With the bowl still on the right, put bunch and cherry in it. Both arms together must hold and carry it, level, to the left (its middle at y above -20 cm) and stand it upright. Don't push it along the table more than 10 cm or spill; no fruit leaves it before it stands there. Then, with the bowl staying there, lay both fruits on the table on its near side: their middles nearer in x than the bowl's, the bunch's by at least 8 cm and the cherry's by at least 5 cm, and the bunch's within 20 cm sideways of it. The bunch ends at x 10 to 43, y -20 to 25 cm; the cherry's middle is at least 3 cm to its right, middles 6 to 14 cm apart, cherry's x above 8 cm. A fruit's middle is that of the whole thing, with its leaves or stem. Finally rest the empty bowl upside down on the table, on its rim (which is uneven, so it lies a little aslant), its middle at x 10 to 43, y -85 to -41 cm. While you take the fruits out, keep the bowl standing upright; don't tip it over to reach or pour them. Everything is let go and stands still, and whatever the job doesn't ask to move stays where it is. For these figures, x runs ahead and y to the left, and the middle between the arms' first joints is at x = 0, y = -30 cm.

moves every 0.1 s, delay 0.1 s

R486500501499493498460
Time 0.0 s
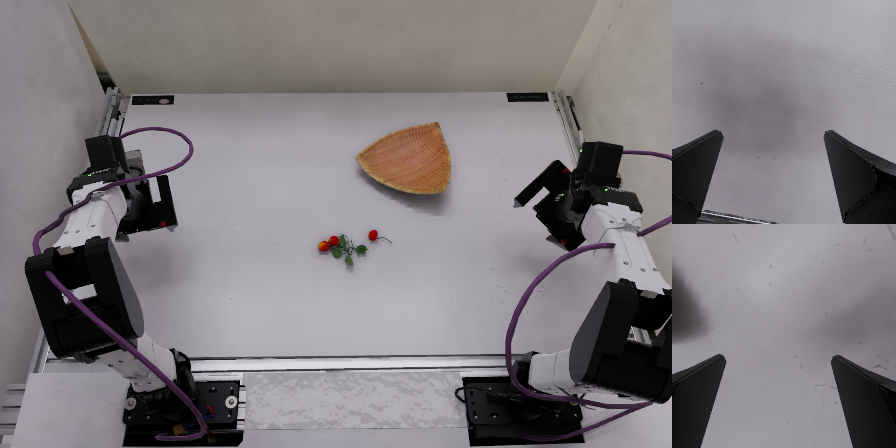C559 R596710380509583554569534436088 L403720379488591540596501526087

R473500501497485496460
R461500501496479495468
R457499502496476493494
R460497503497476493500
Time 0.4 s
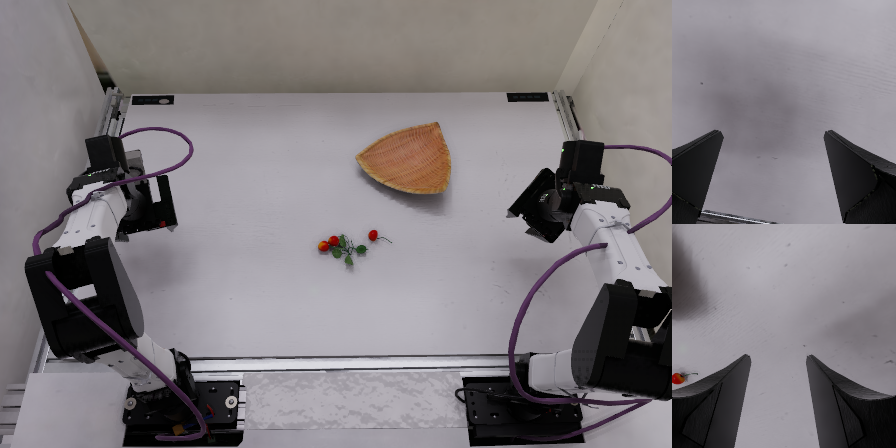C559 R586712379502585552580530448044 L403720379488591540596501526087

R462495505497476492500
R463494505497476491500
R463495505497476491500
R463496504497475491500
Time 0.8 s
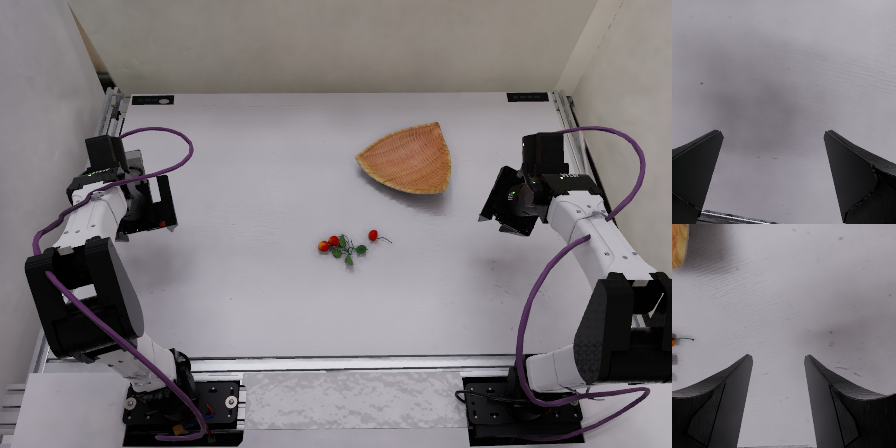C559 R572711380493587548592524470044 L403720379488591540596501526087

R464496504497476491500
R464496504497476491500
R463496504498476491500
R463496503498475491500
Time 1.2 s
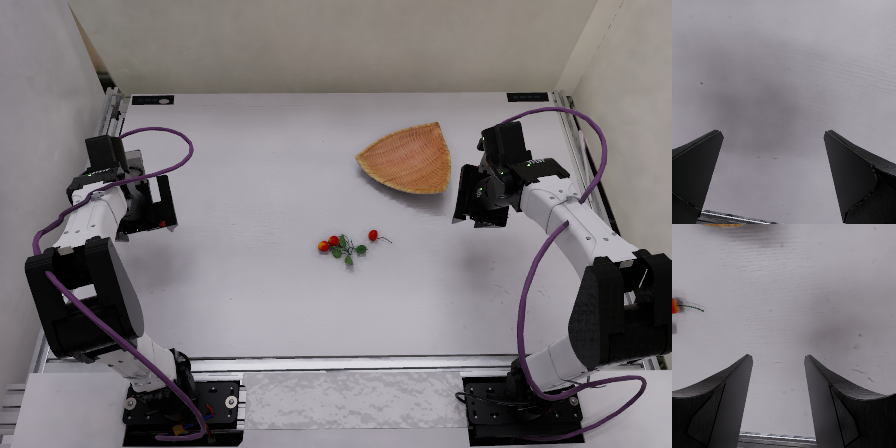C559 R559711380487590542598517493044 L403720379488591540596501526087

R463497503497475491500
R463496504497475492500
R462497504497475492500
R463498502497475492500
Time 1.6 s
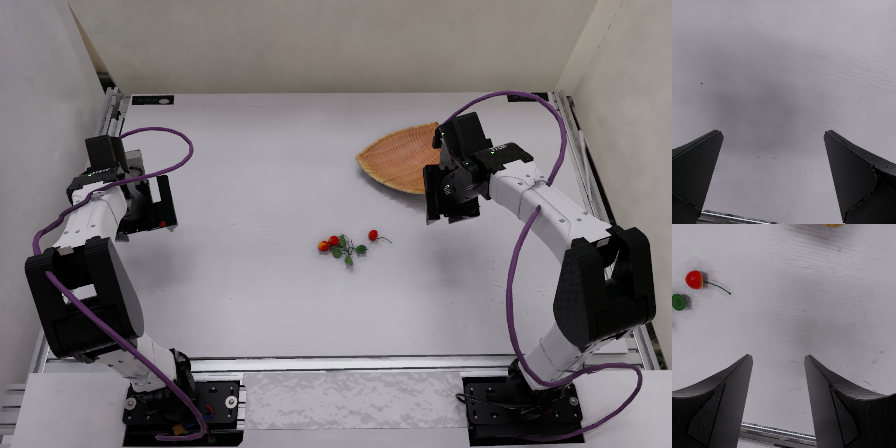C559 R546711381483592535598511518044 L403720379488591540596501526087

R462498501497475492500
R463500500496475492500
R464502500496475492500
R466506499496474492500
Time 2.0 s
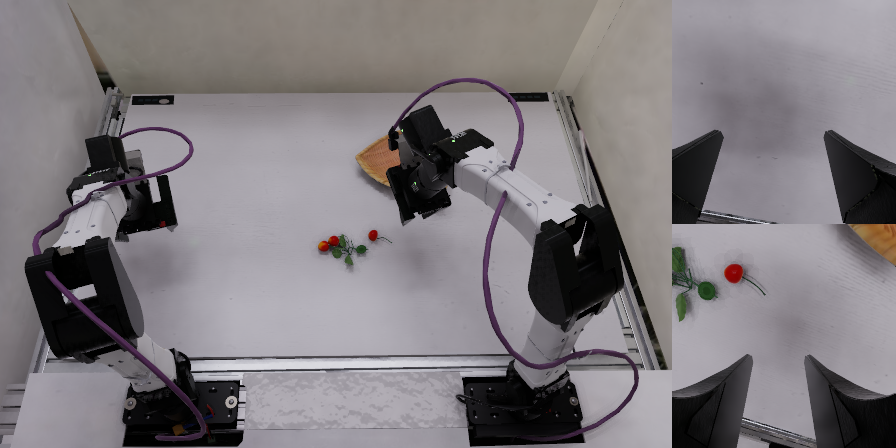C559 R533712382481594528591506542044 L403720379488591540596501526087

R468510498496474492500
R473515498496475492500
R478516499496477493500
R483516499496481494500
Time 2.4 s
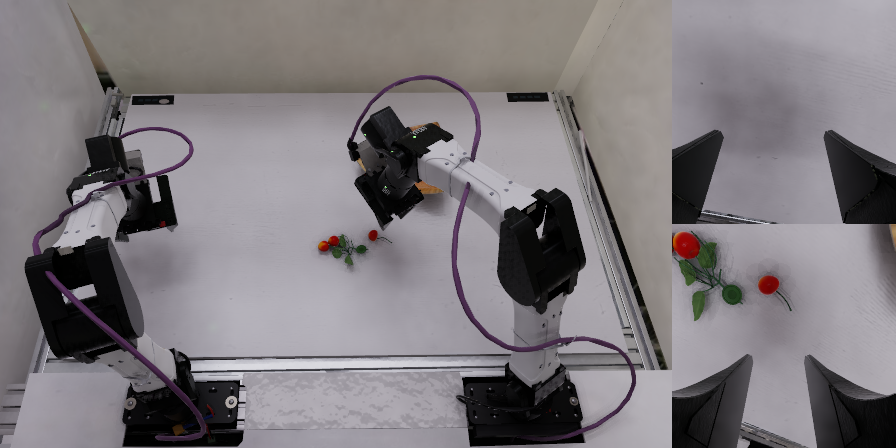C559 R523717382483597520579501562044 L403720379488591540596501526087

R487513499497484496500
R489509499498486497500
R490507499499488498500
R490505500499490499500
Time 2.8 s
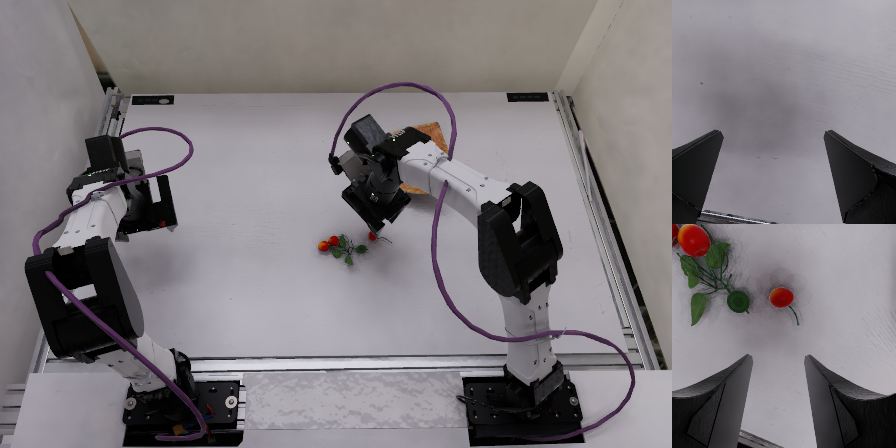C559 R521722382485598515570500572044 L403720379488591540596501526087

R490505500499491499500
R491505500499492500500
R491505500498492499500
R491504500498493500500
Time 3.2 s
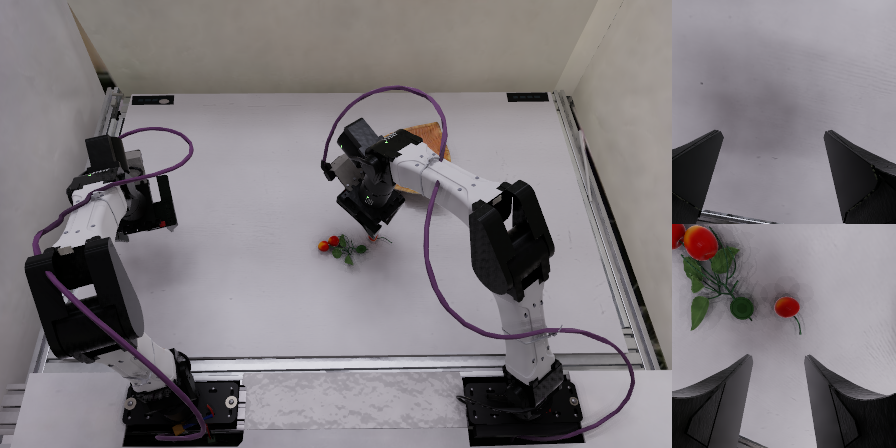C559 R519724382485598513565500576044 L403720379488591540596501526087

R492502500499495500500
R495501498499496500500
R496498498
R496498499
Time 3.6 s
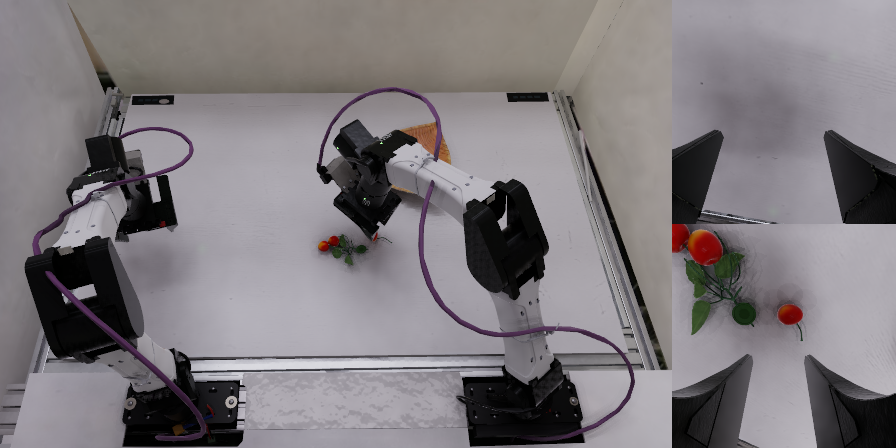C559 R518725383486598512563500578044 L403720379488591540596501526087

R497498499
R497498499
R496498499
R496498498
R496498498
R497498499
R496498499
R497499499
R497498499
R497498499
R497498499
R497498499
R497498499
R497499499
R497500498
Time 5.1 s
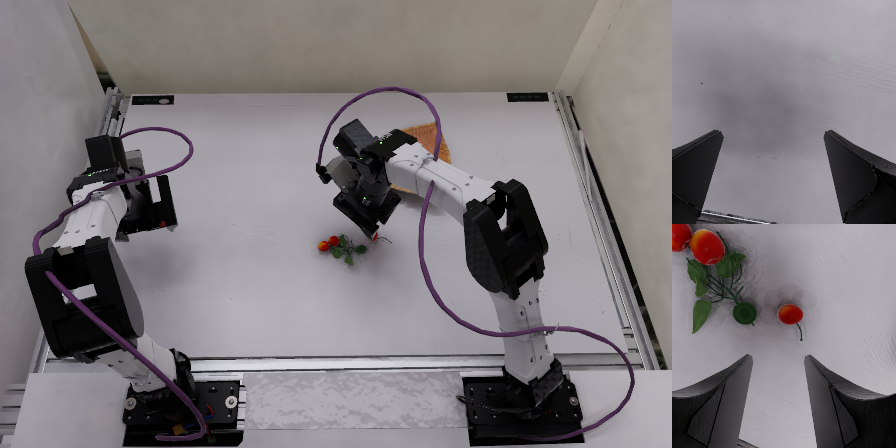C559 R518724383485598512562500579044 L403720379488591540596501526087

R498501498
hold
hold
hold
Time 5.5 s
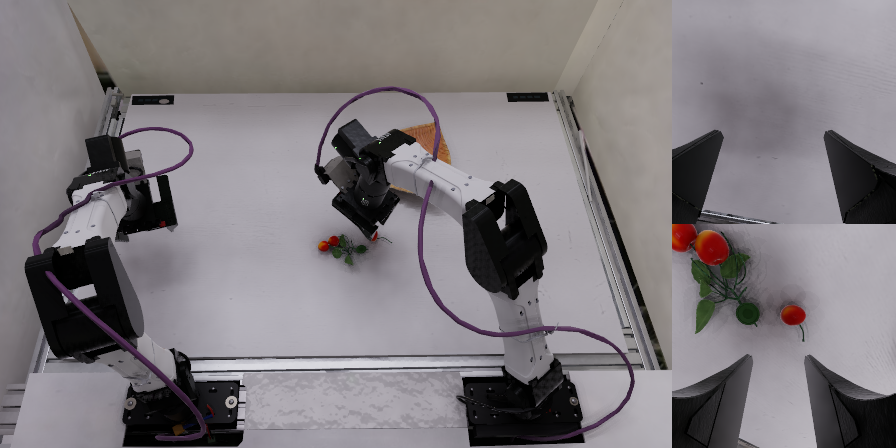C559 R517724382485598511561500579044 L403720379488591540596501526087

hold
R500500501500492501500
R501500502500485502500
R502500503500478503500
R504500505500475503500
R503501504501473503500
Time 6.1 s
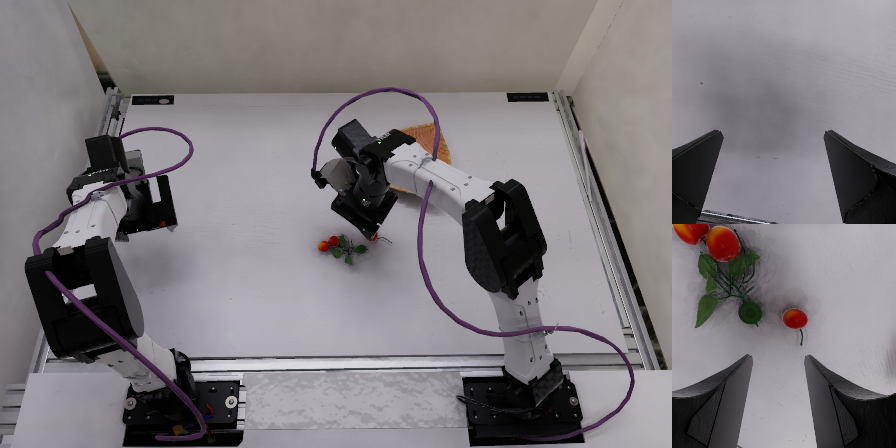C559 R516725382481598508547501588044 L403720379488591540596501526087

R505501505501473503500
R506503505501473504500
R506504504500473504500
R505506502500473503500
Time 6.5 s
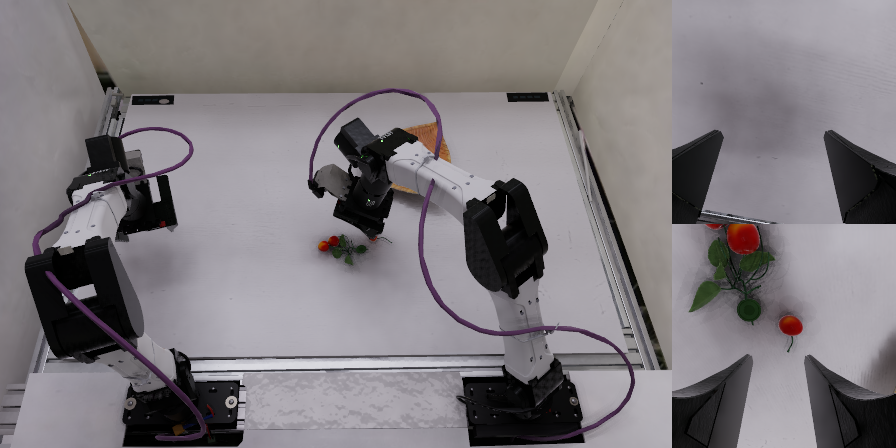C559 R516724384476597504522501597044 L403720379488591540596501526087

R505507500499473503500
R505509498499472503500
R505509498498472503500
R506509498499473503500
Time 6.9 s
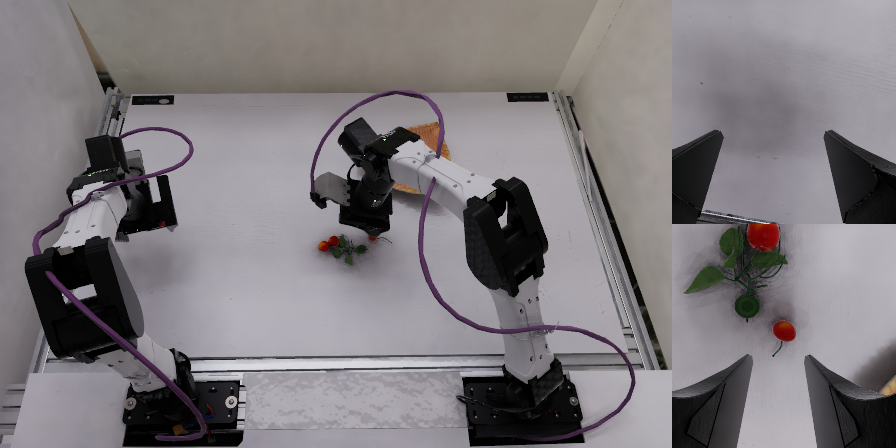C559 R516726384473596498496500600044 L403720379488591540596501526087

R506509498498473503500
R503516499498480503500
R500524499498488502500
R499526500498494501500
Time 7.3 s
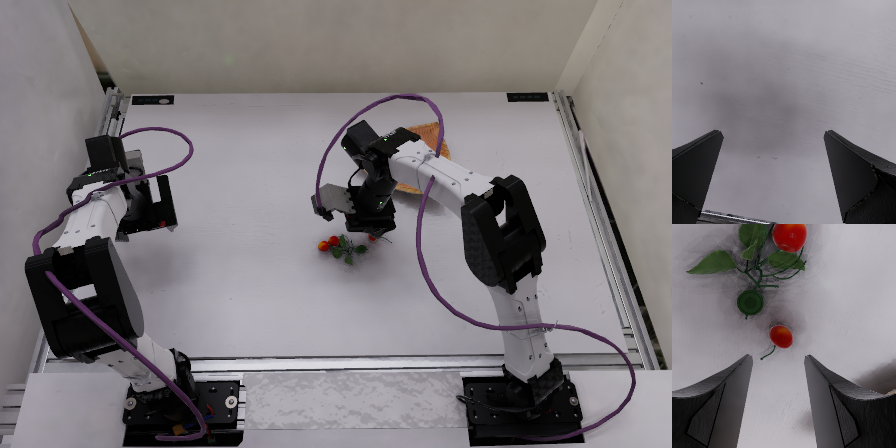C559 R517729384472596492474501597044 L403720379488591540596501526087

R500526501
R501523500
R501521499
R501520498
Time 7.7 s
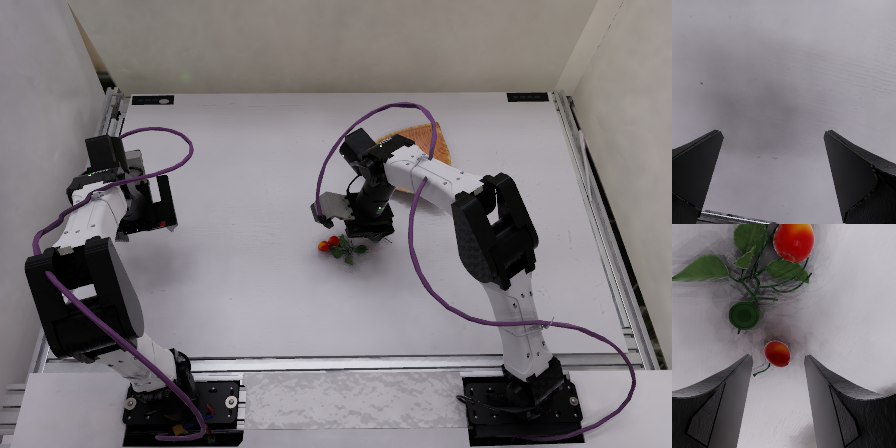C559 R516735385473596491472502596044 L403720379488591540596501526087

R501520499
R501521498
R501521498
R502516498499501502490
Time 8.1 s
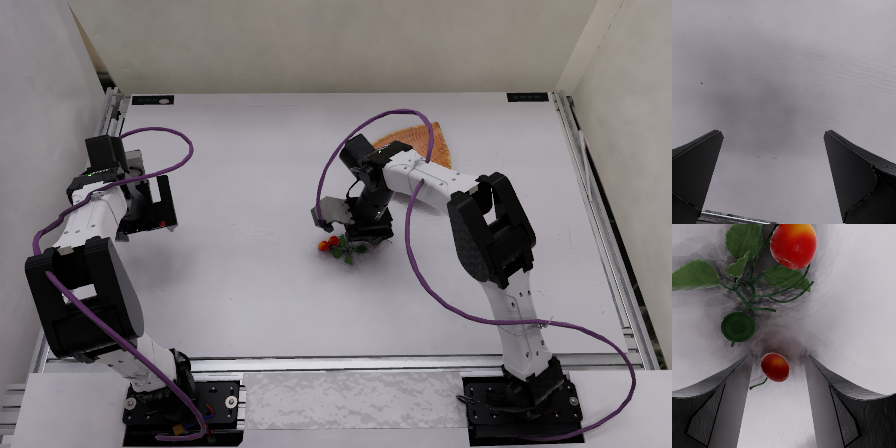C559 R516739385473596491472501596043 L403720379488591540596501526087

R502512497499501502490
R502512496498501501470
R503512493497500501477
R504512493497501500483
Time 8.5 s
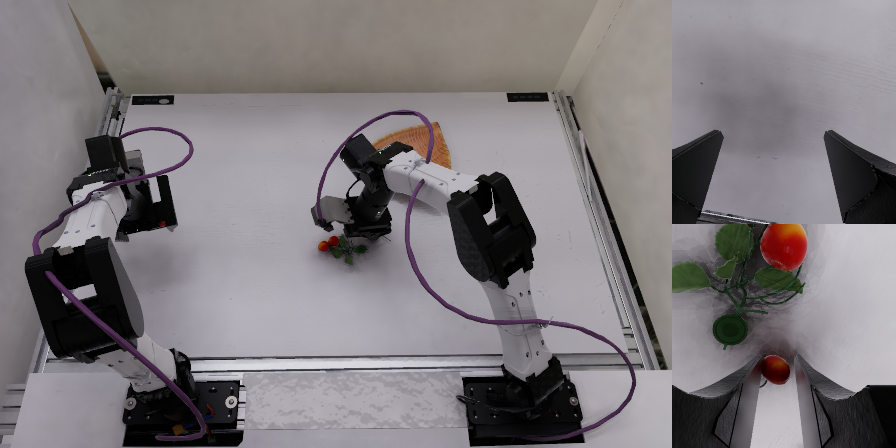C559 R516739386472596492472499596022 L403720379488591540596501526087

R504512493497501500490
R504512493497500500490
R504512493497501500490
R505495494498502500490
R505478494498503501490
R506456499501511503490
R507434504504517506490
R511427520508523509490
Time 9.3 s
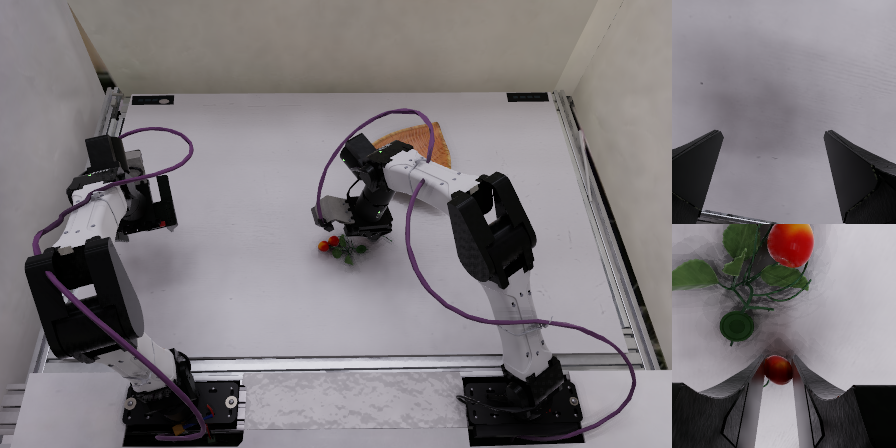C559 R516735385472596492476501597022 L403720379488591540596501526087

R516429535511527511490
R523450544510527510490
R526473545507525507490
R524485545507522506490
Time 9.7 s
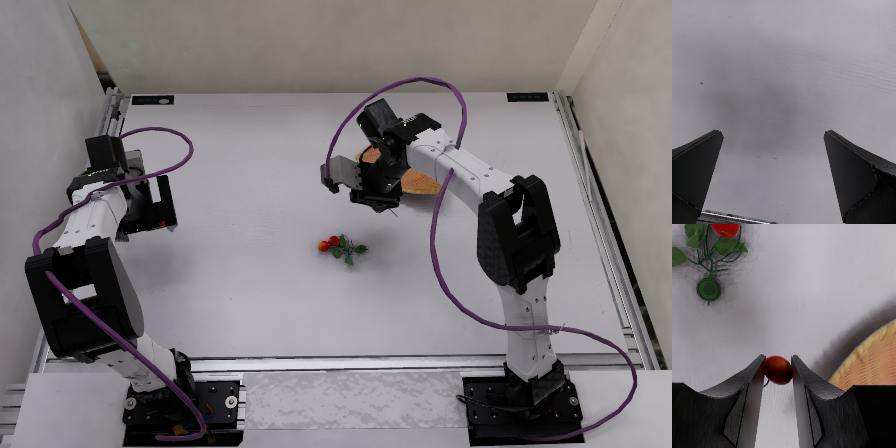C559 R521719396464593508499491600022 L403720379488591540596501526087

R514489535506516505490
R514495538507515505490
R516499541506515505490
R520500549507517505490
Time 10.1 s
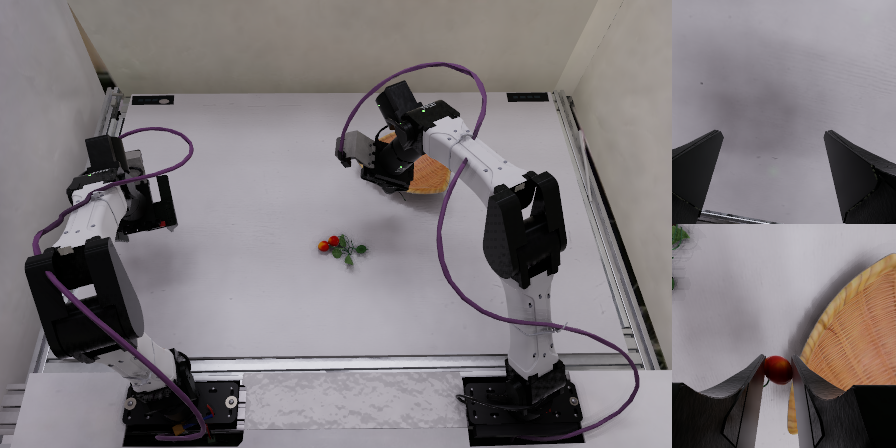C559 R525717404461591517512487598022 L403720379488591540596501526087

R518498544507515505490
R518497545508516505490
R517497545508516505490
R517496549509517506490
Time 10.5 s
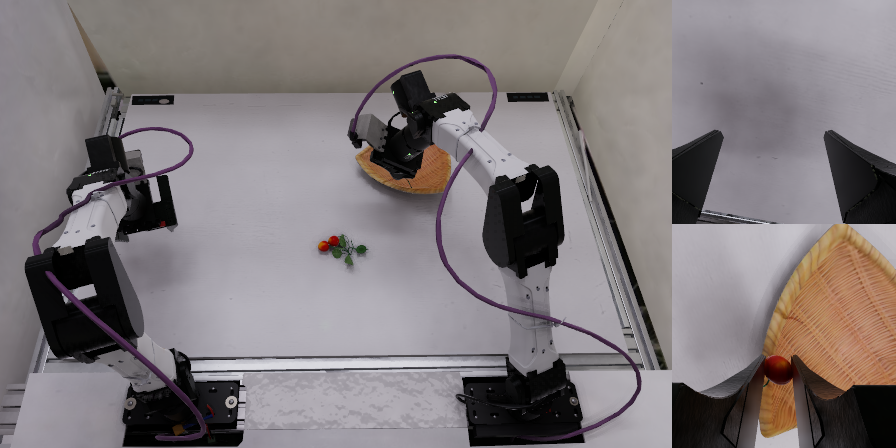C559 R530717415461588525525483595022 L403720379488591540596501526087

R517498544508515505490
R518502538507514504490
R515503533507513504490
R511503530507512504490
